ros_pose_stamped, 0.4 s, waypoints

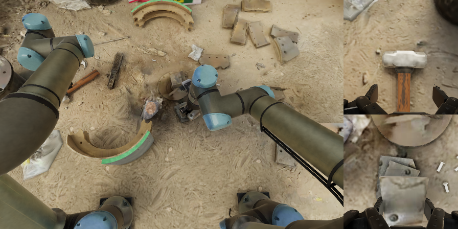R 442 -46 75, 0 0 -100, 49 -87 0, 66. L 610 579 84, -19 22 -96, 76 65 0, 87. Camera 182 69 817, 31 -2 -95, -3 -100 1
right_pose: {position: {x: 0.4419, y: -0.0462, z: 0.0750}, orientation: {x: -0.968, y: -0.251, z: 0.001, w: 0.001}}
right_gripper: {position: 0.0657}
left_pose: {position: {x: 0.6101, y: 0.5794, z: 0.0836}, orientation: {x: -0.416, y: -0.897, z: -0.062, w: 0.136}}
left_gripper: {position: 0.0874}

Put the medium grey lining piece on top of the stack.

right_pose: {position: {x: 0.4522, y: -0.0317, z: 0.0564}, orientation: {x: -0.968, y: -0.252, z: 0.000, w: 0.001}}
right_gripper: {position: 0.0252}
left_pose: {position: {x: 0.6101, y: 0.5794, z: 0.0835}, orientation: {x: -0.416, y: -0.897, z: -0.062, w: 0.136}}
